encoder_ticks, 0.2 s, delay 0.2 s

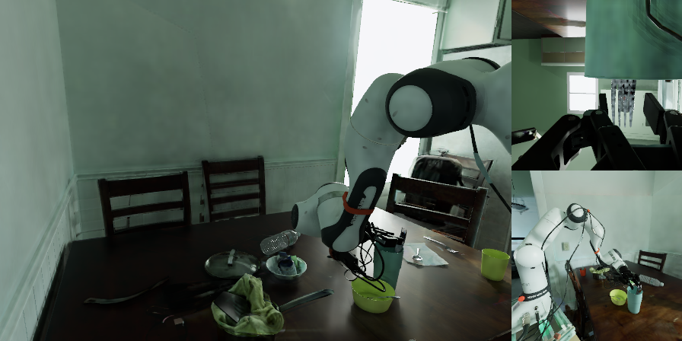R joints -3 38 -19 -110 -59 102 145, 403 400 170, 77 -57 -28, 60 80 0, 40. Camera -563 163 573, 75 62 -22, 64 -77 2
2010,2485,1836,797,1377,3213,3702,40

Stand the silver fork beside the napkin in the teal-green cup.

2011,2422,1839,762,1378,3231,3675,40
